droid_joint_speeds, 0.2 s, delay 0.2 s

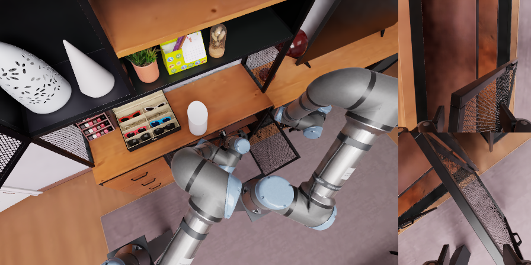R joints -140 -136 -120 -17 100 -14, 253 -727 -464, 11 15 -98, -58 -80 -18, 63. L joints -148 -158 -83 -13 114 35, 376 -349 -507, 47 0 -88, -88 0 -47, 66. Camera 53 -28 644, 35 -17 -92, -44 -90 0

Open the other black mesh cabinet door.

[0.01, 0.06, -0.05, -0.02, 0.14, 0.04, 0.28, 0.01, -0.06, 0.05, 0.02, 0.00, 0.01, 0.29]
